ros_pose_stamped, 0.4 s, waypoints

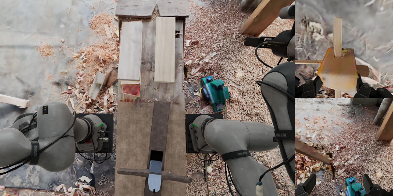R 350 -401 658, 50 -1 -87, -2 -100 0, 89. L 30 615 105, 19 -26 -95, 68 73 -7, 64. Camera 88 9 1175, 9 -1 -100, 0 -100 1
right_pose: {position: {x: 0.3503, y: -0.4010, z: 0.6579}, orientation: {x: 0.966, y: -0.011, z: 0.260, w: 0.003}}
right_gripper: {position: 0.0892}
left_pose: {position: {x: 0.0300, y: 0.6146, z: 0.1054}, orientation: {x: 0.353, y: 0.921, z: -0.090, w: 0.138}}
left_gripper: {position: 0.0637}

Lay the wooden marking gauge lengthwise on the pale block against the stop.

left_pose: {position: {x: 0.0651, y: 0.6112, z: 0.2351}, orientation: {x: 0.375, y: 0.912, z: -0.091, w: 0.137}}
left_gripper: {position: 0.0233}
